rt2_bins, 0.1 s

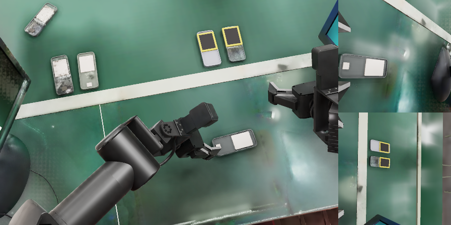R 477 -276 260, 75 2 -66, 3 -100 0, 106. L 439 -95 75, 13 -69 -71, -98 -19 1, 72. Camera 134 69 1131, 34 -7 -94, -19 -98 0

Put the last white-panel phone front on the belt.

0 128 128 128 128 128 128 0 127 127 127 128 128 127 81
